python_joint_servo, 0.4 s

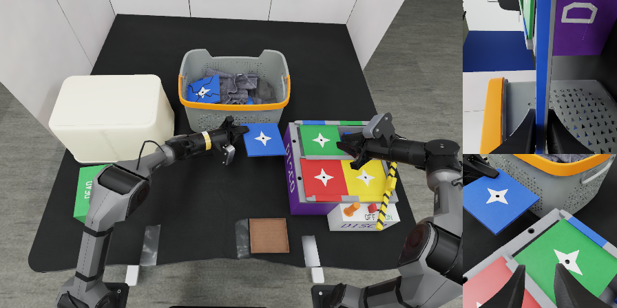R joints -30 97 -74 58 70 -99, 397 -328 237, 54 62 -57, 75 -66 -1, 22. L joints -23 137 -92 62 -47 45, 495 -64 140, 42 -89 -17, -8 15 -99, 7. Camera -4 -7 857, 50 -2 -87, 1 -100 2
right.servo_j([-0.525, 1.690, -1.286, 1.013, 1.214, -1.733])
right.gripper.move(0.022)
left.servo_j([-0.394, 2.394, -1.612, 1.080, -0.819, 0.780])
left.gripper.move(0.007)

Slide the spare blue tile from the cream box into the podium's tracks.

left.servo_j([-0.411, 2.430, -1.656, 1.033, -0.888, 0.822])
left.gripper.move(0.000)
